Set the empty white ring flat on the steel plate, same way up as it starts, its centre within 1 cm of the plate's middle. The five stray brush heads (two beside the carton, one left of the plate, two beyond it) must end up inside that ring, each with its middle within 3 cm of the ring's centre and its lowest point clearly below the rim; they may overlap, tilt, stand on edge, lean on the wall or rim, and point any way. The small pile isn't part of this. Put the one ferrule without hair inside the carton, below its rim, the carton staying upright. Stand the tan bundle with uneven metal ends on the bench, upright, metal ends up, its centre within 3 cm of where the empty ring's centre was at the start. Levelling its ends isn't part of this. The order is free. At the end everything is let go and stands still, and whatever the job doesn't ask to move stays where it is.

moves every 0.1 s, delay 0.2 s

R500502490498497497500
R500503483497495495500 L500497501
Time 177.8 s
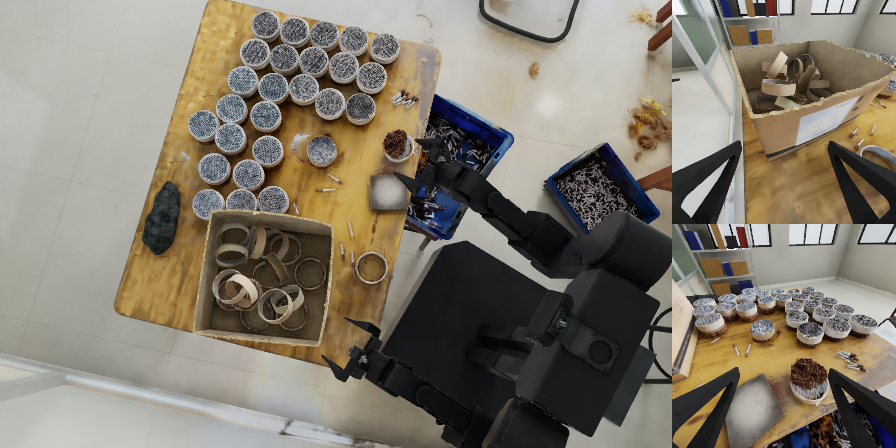C581 R541819347421534552555502583100e645833292 L497821237421536549553501585099e590830165

R497501472496491495500 L500497501
R499504465495489493500 L501498501
R502504474497492494500 L501499501
R502504474497492494500 L501498501
R501506469496491492500 L500498501
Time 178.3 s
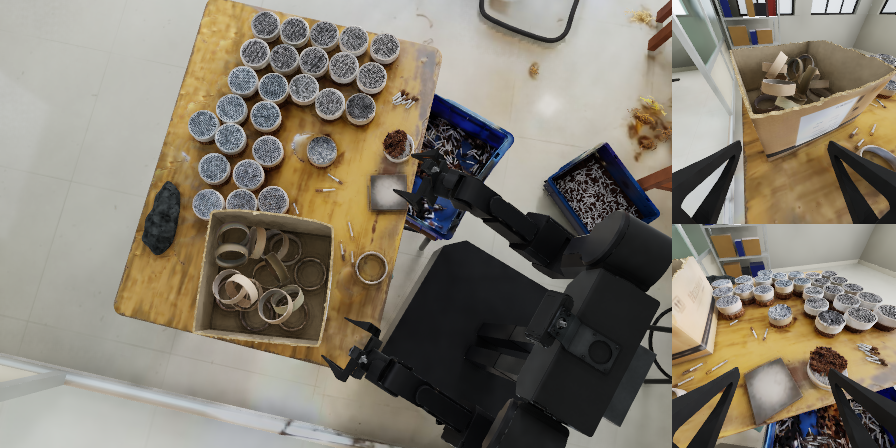C581 R540822334420547538544502590100e645833292 L497821237421536549553501585099e590830165

R500504473498492494500 L500498502
R500505472498492494500 L501498501
R500509467497491492500 L501498501
R499507471497492494500 L501498501
R500508471497492494500 L500499501
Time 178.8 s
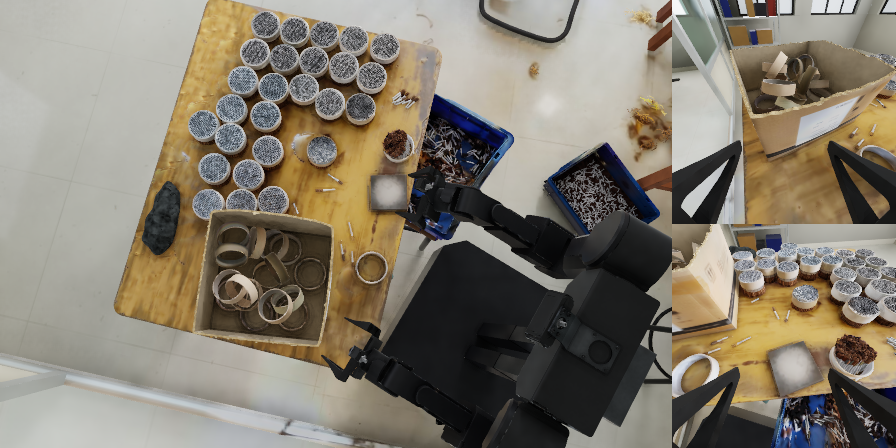C581 R540826320424561523530501596100e645833292 L497821237421536549553501585099e590830165

R500510467497491492500 L501499501
R499508468498491493500 L501498501
R498508468498492494500 L501498502
R499510467498491493500 L500498502
R498510468498491493500 L500498501
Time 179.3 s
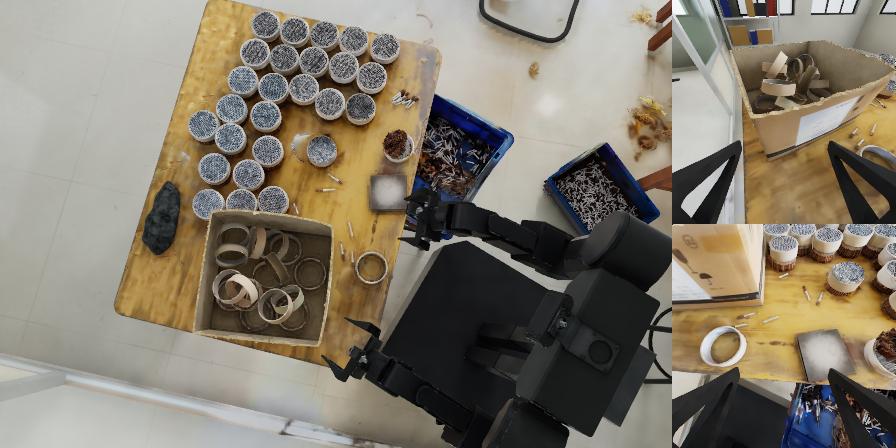C581 R541831306431572510515501599100e644833292 L497821237421536549553501585099e590830165

R498512469499492493500 L501498501
R497513467500492492500 L501498501
R496514467499492492500 L501498501
R493516473499492493500e488500504 L500498501
R492517480500493493500e487499509 L500498502
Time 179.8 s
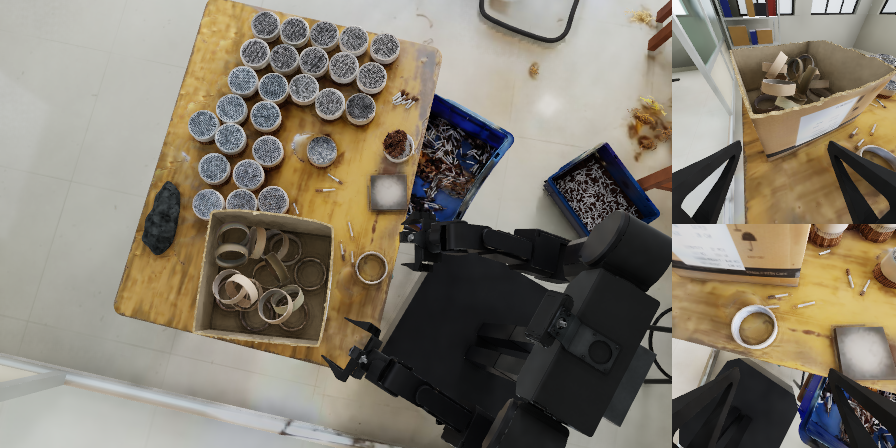C581 R541836289440580499499501600100e640834290 L497821237421536549553501585099e590830165

R491516484501494494500
R491509494501497496500
R490508498501498498500
R487507501501499499500
R488506502e488498513
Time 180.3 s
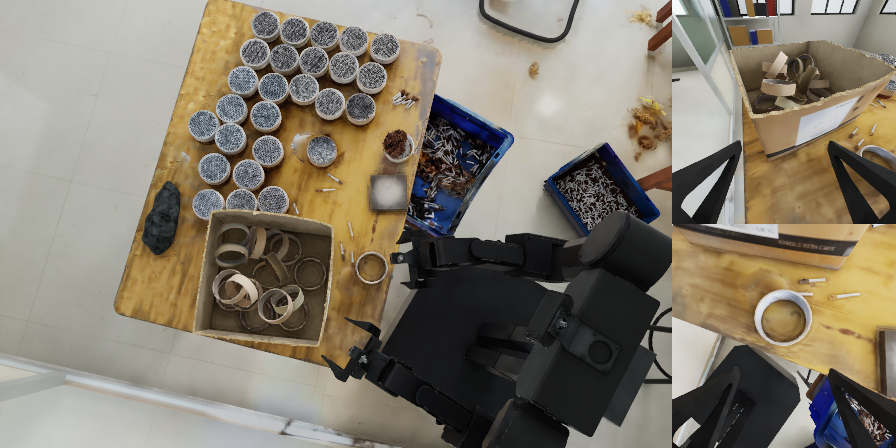C581 R539843282449586494490501599100e637834291 L497821237421536549553501585099e590830165

R488505502500499500500e489498513
R490505503
R492507506501500498500
R492507505
R490504504
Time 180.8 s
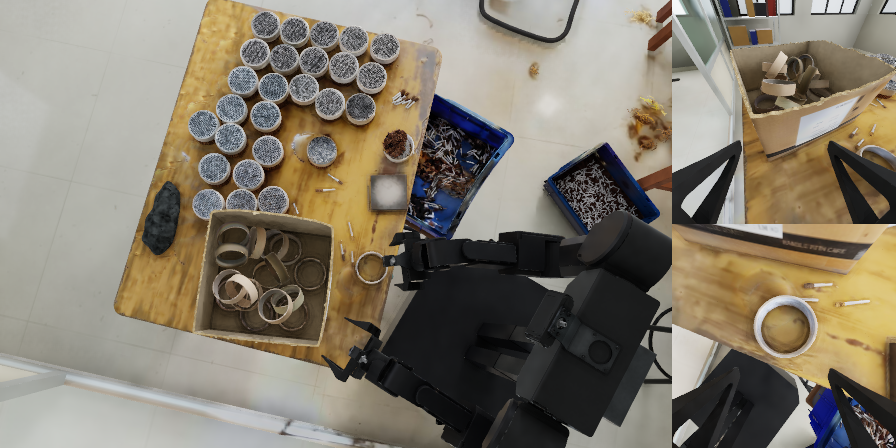C581 R536846281450586493488501599100e633833293 L497821237421537549553501585099e590830165

R493502503e494498510
R495500502e495498510
R496499503
R497500505
R497500504
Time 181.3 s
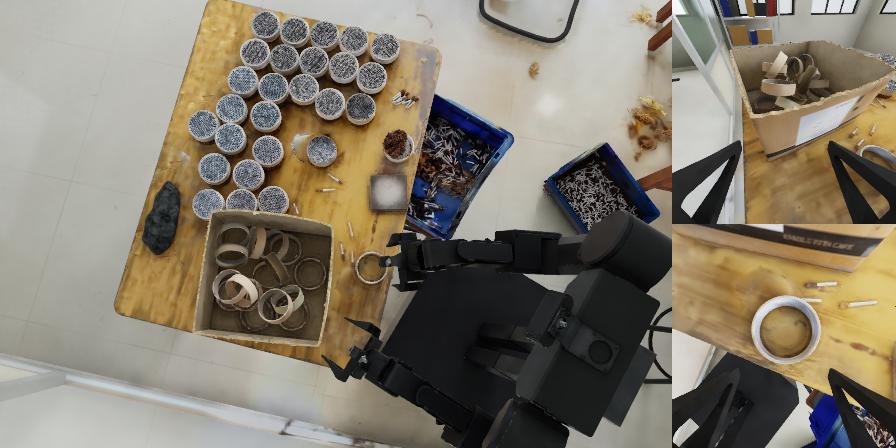C581 R534847281451587493488501599100e632833295 L497821237421537549553501585099e590830165

R497499504
R497499505
R497500504
R498500503
R498500503
R497500503
R497500503
R498500503
R498499503
R498499503
R498499503
R497499503
R497499503
R498500502
R499501502
R499501502
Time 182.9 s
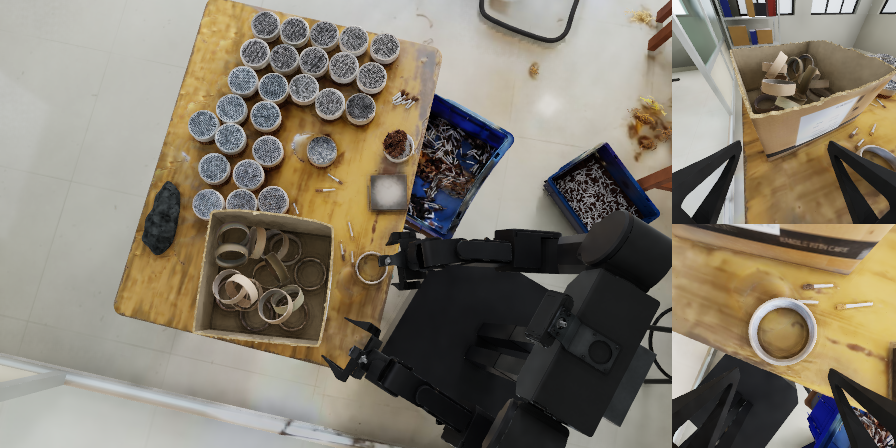C581 R534847281450587494488500599100e631833296 L497821237421537549553501585099e590830165

R499501502
R499501502
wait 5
R492504499
R484508497
R476511494
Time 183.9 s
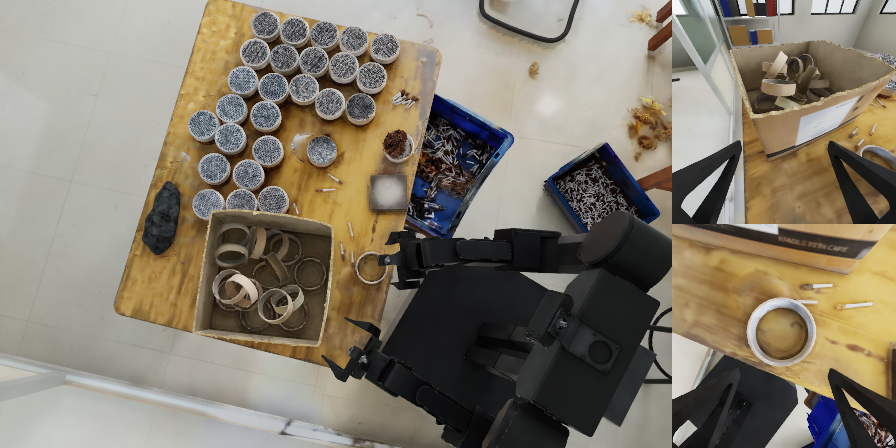C581 R533847282450586494488500599100e630833296 L497821237421537549553501585099e590830165

R472509490
R474506490e474497503
R479504494e478496506
R489503495
R497502496
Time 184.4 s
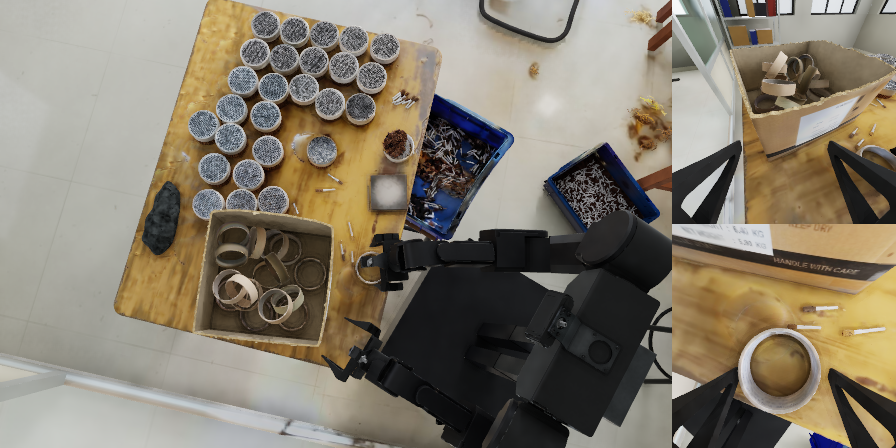C581 R521851281450586495489500599100e622832297 L497821237421537549553501585099e590830165

R500501494500499499472
R500501494500499500472
R500500495499499500485
R500500495499499500491
R500500496500499500491
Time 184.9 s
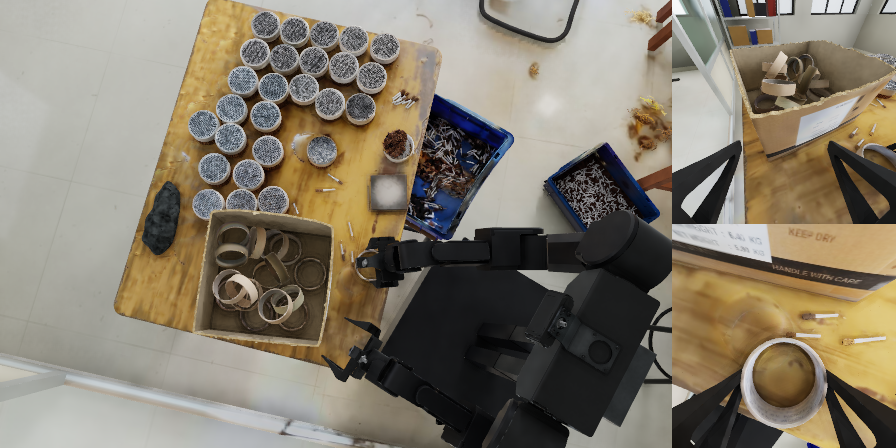C581 R521852281450587495489499599082e620831298 L497821237421537549553501585099e590830165

R500500497500499500491
R500495496
R500491496
R500480501500503500490
R502472506499505501490
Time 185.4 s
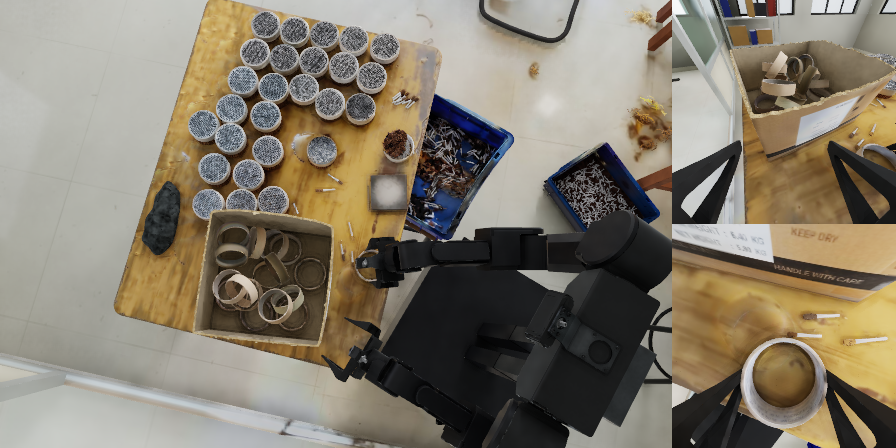C581 R521852281452587495488499599082e619831299 L497821237421537549553501585099e590830165

R501470516499507504490e499497511
R503475529500509504490e504496517
R508483534502508502490
R511490534500509502490
R510490533500509502490
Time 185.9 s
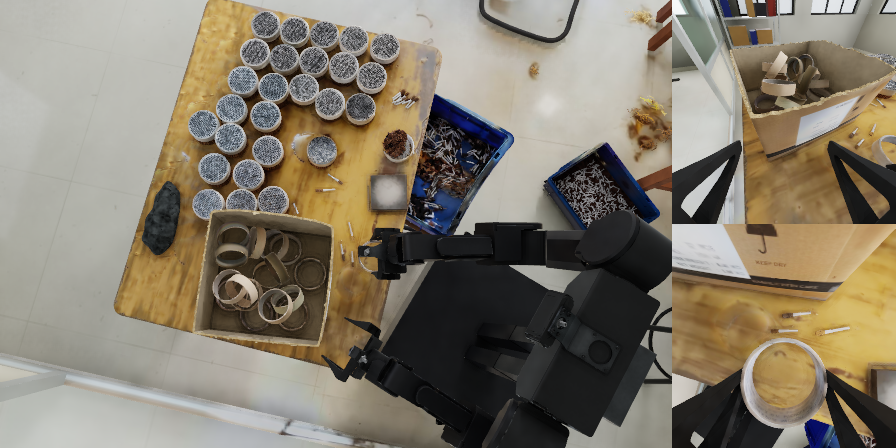C581 R523844290452588500500499600082e619830302 L497821237421537549553501585099e590830165

R512493535500509501490
R513495536500509501490
R513495536500510501490e514495517
R513496535500510501490e514495518
R512497536502508501490
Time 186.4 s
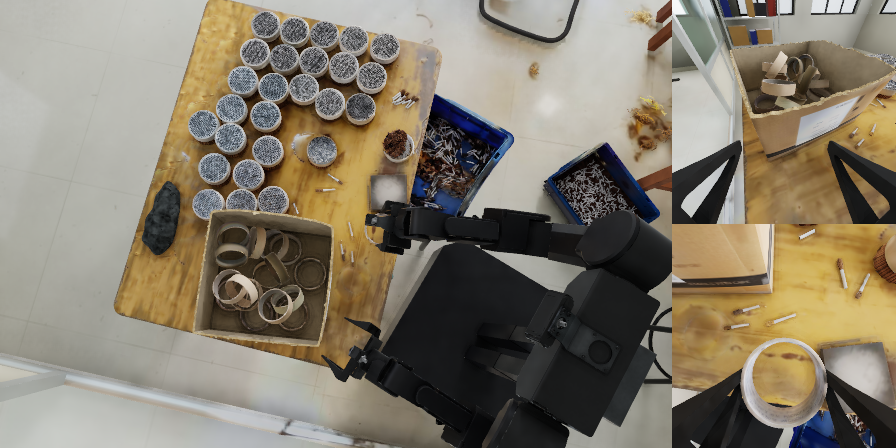C581 R528842307452588507516501599082e624829308 L497821237421537549553501585099e590830165

R509495536501509502490
R510497535500509502490
R507498522500506501490
R506502519500505500490
R504506517500505500490e505495510
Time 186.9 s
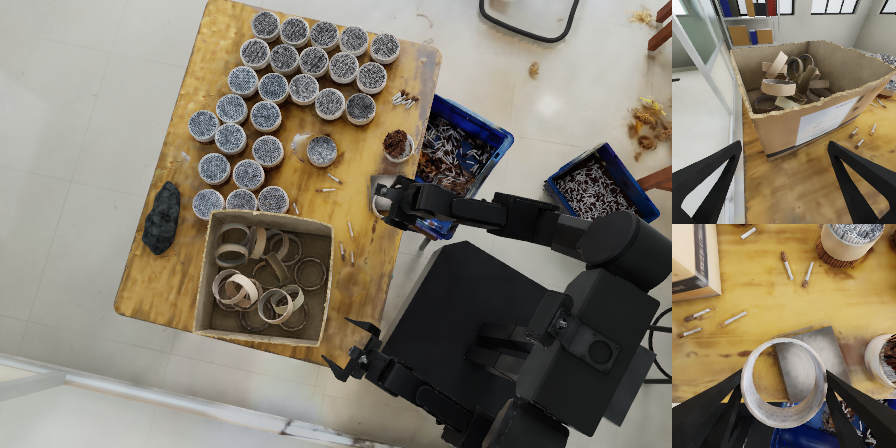C581 R533841323452587515529500596082e630827315 L497821237421537549553501585099e590830165

R506508520500506499490e506494512
R505506518501504499490
R501504509500502500490
R500506505
R499507502499502500490
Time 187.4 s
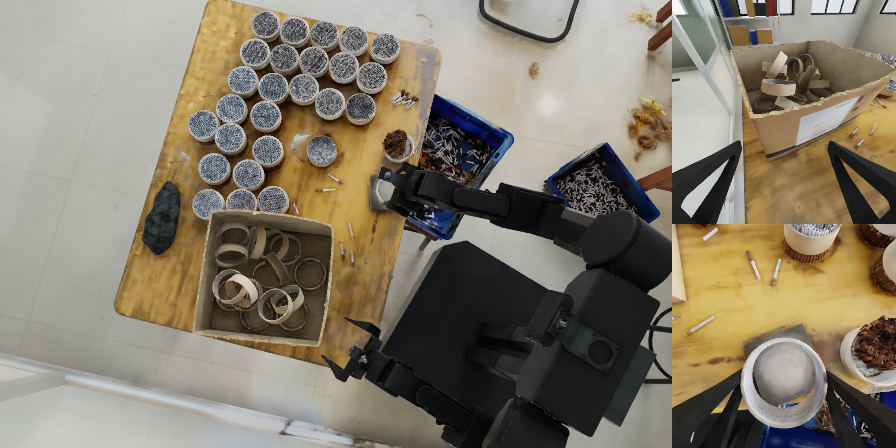C581 R534844331454587518536499593082e632825319 L497821237421537549553501585099e590830165

R499508501
R499508501e500498505
R499508502e501497506
R500506502501500499490
R500504500
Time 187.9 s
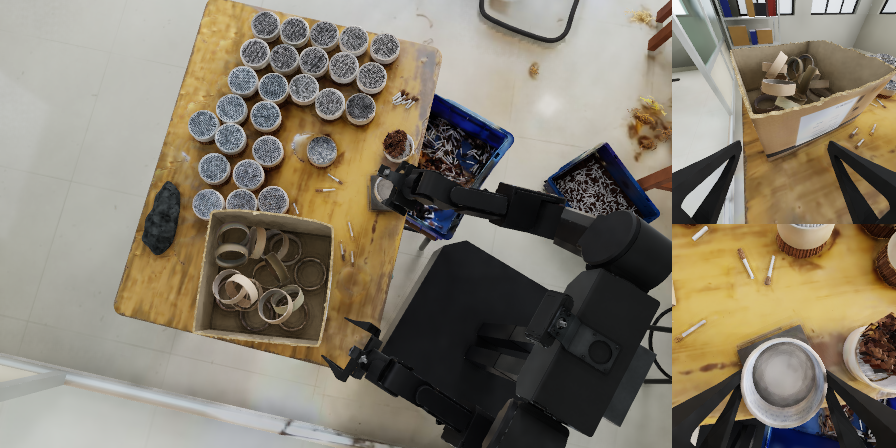C581 R534847333454587519538501592082e632825319 L497821237421537549553501585099e590830165

R499502498
R499501497
R499501497
R499501497
R499501497
R499501497
R499500497
R499500497
R499500497
R499500497
R499500498
hold
R500500498
R500500498
R499500498
R499500497
R499500498
R500500498
R500500498
R499500498
R499500497
R500500498
R499500498
R499500498
R499502496
R499505494
R499505494
R500504494
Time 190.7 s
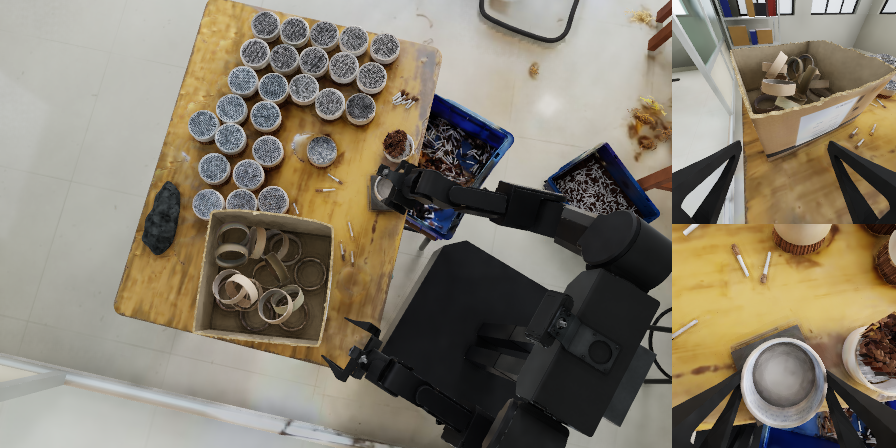C581 R534848333454587519539500592082e632824320 L497821237421537549553501585099e590830165

R500503494
R500503495
R500503495
R500503495
R500503495
R500503495
R501503496
R501502497
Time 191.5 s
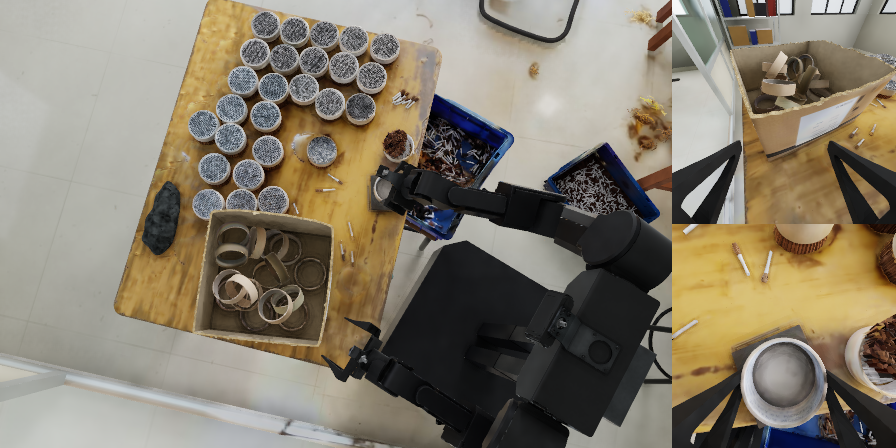C581 R533848333454587519539500592082e632824320 L497821237421537549553501585099e590830165

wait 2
R501501499
hold
R501501499500500500519
R501500499500500500519
R500500499500500500514
hold
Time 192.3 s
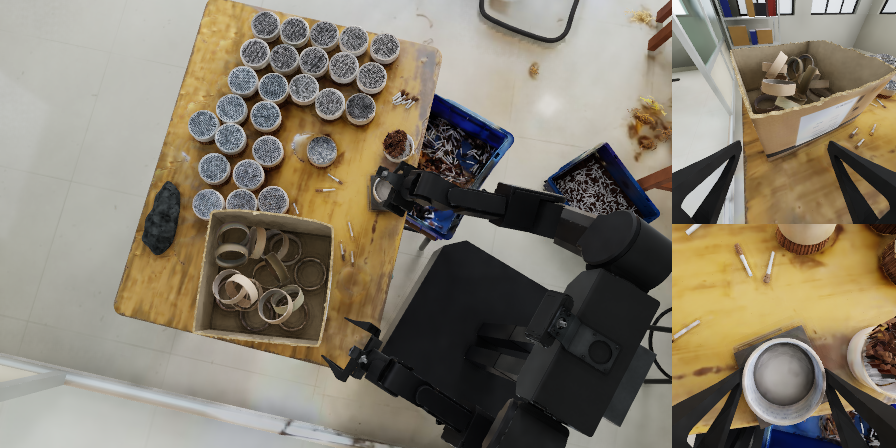C581 R533848332454587519539500592098e632824319 L497821237421537549553501585099e590830165

hold
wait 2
R506489497
R511477495
R508469495501501502500
R504470498501502502500
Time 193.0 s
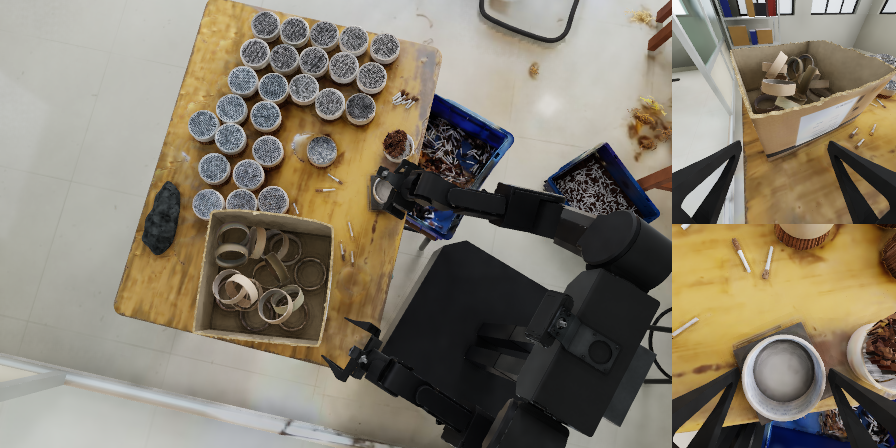C581 R535846331456588518539501592099e631824320 L497821237421537549553501585099e590830165

R487482504501504501500e483495508
R471489510501507502500e468494508
R472492508501504501500
R472499507500505500460
R470505510500507499460
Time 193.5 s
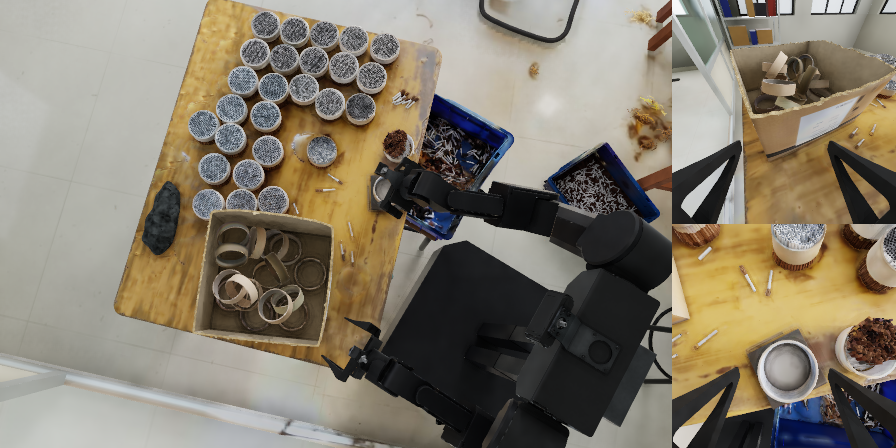C581 R529838332456587522546501589099e624823320 L497821237421537549553501585099e590830165

R462504510499507499460
R461502511500507500466
R464507512500507500482
R466512511500507498494e464487500
R467514512500507498500e464485500
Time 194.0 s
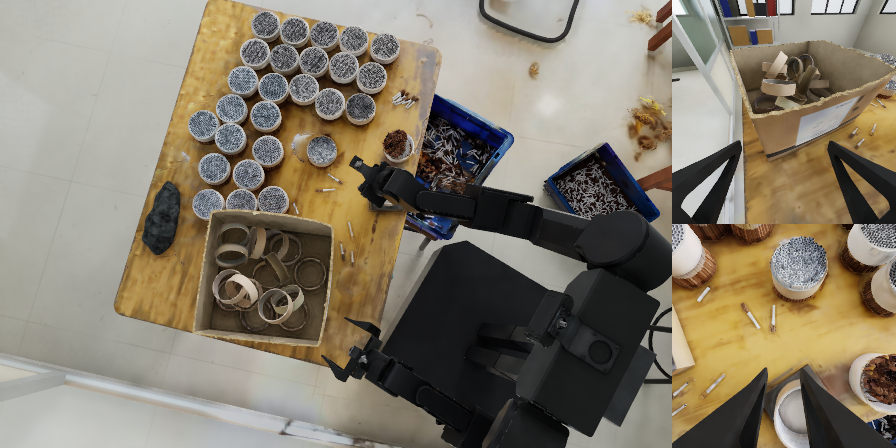C581 R513841335459587527556501583029e607820318 L497821237421537549553501585099e590830165

R469513513500506498500
R475514510499505498500
R483511507498504499500
R489511508498503499500
R492510511
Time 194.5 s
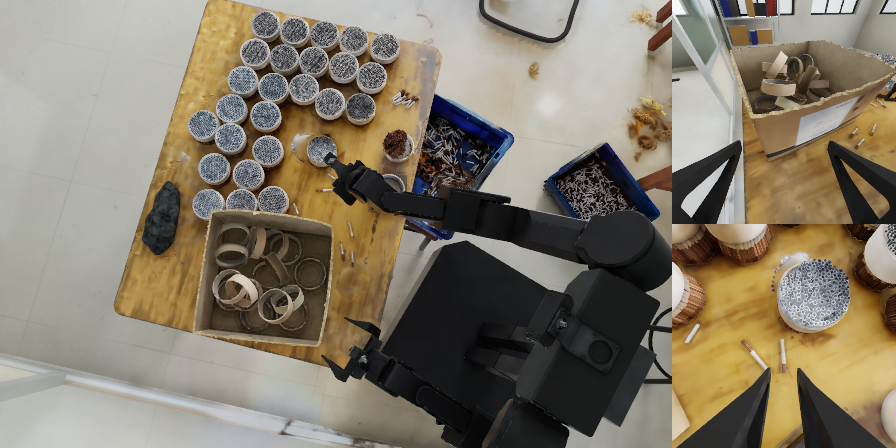C581 R499848339463587532563498578029e594815316 L497821237421537549553501585099e590830165

R493509510
R494506508499502500500
R495501505
R496499504
R497499504
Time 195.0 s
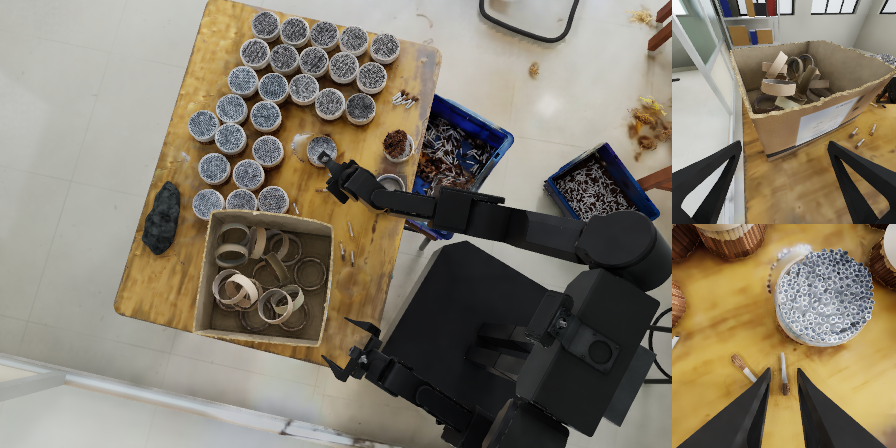C581 R497853341465588532565498576029e590814316 L497821237421537549553501585099e590830165

R498501504
R498502503
R499503503e498496506
R499505502e499496506
R501506504
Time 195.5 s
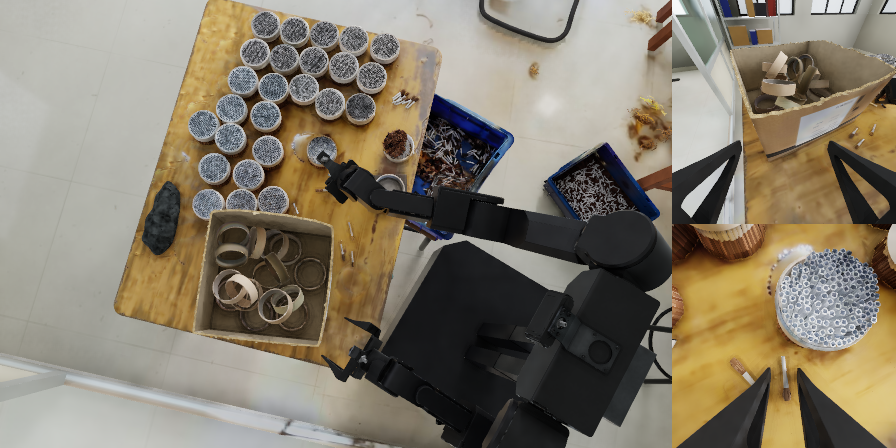C581 R496853341463587532566501575029e589813316 L497821237421537549553501585099e590830165

R502507504
R503507503
R504507503
R504507503
R504507503
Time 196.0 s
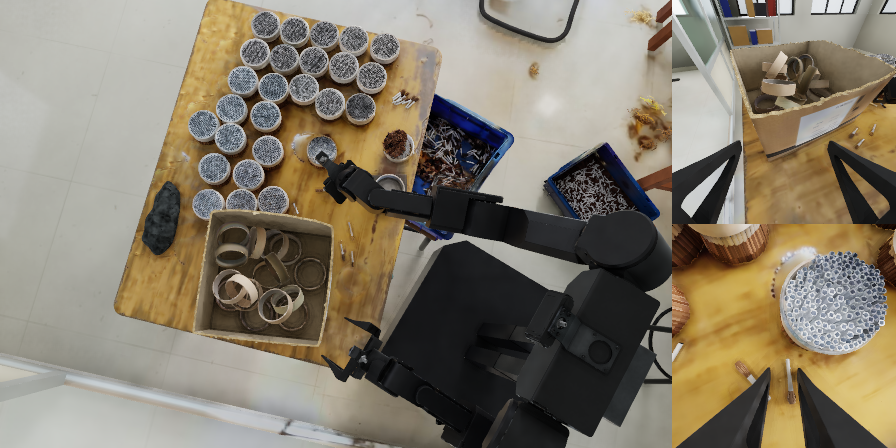C581 R495853341462587532565500576030e589813316 L497821237421537549553501585099e590830165

R504507503
R504507503
R504507503
R504507503
R503505502499501499483
R502504501499501498483
R502504501499500498479
R502503502499500499489
R503504503
R503504503
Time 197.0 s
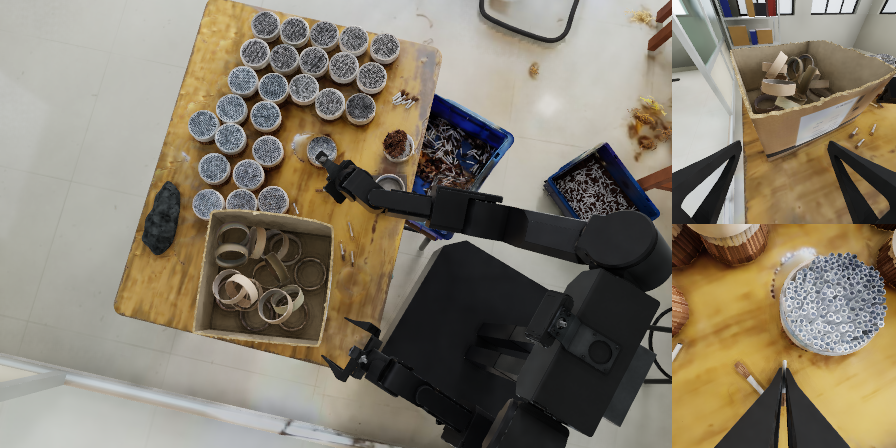C581 R495853341463587532565500576004e589812316 L497821237421537549553501585099e590830165

R503503503
R503499503
R503494502
R505481497500497500497
R507469493500493500497
R516465495502489503497
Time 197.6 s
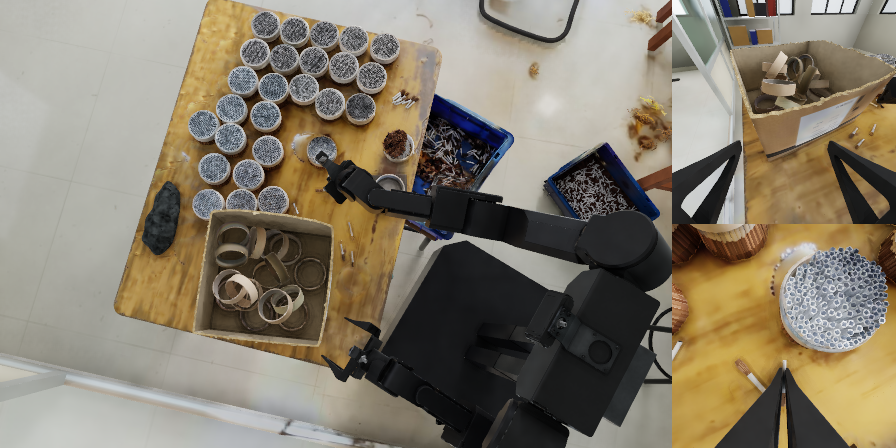C581 R496852339465589529565500576003e591813318 L497821237421537549553501585099e590830165

R527473496502486503497
R531487495501488501497
R533492495500490501497
R533490492500488502497e540504519
R538490492501488502497e545502520
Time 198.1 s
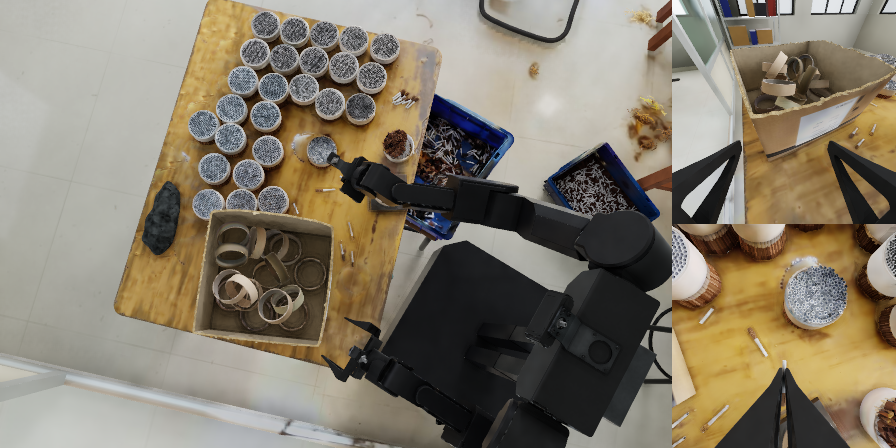C581 R506841337459588523548499588003e602815324 L497821237421537549553501585099e590830165

R529495499502493500498
R527497494500495501497
R530497488499495501497
R539499490500495501497
R531501498e531496513
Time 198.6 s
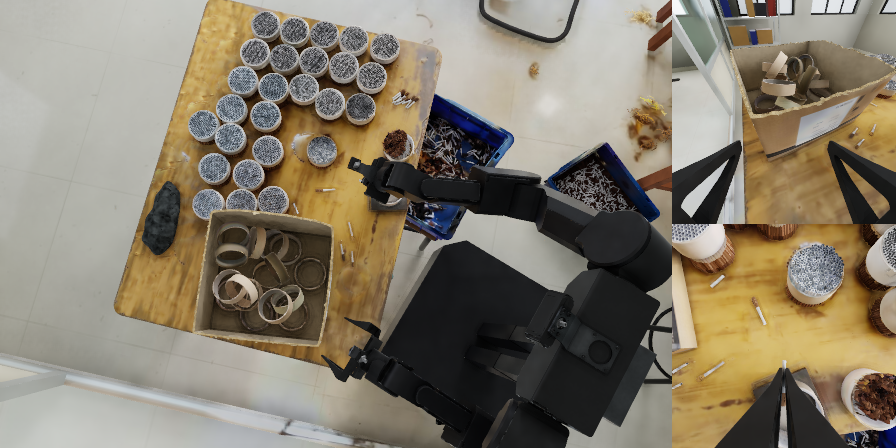C581 R519838333455588517536500593003e616815330 L497821237421537549553501585099e590830165

R520505498500498501497e523494512
R516509498501496500498
R515511496500497500498
R516513497499498499498
R510511498
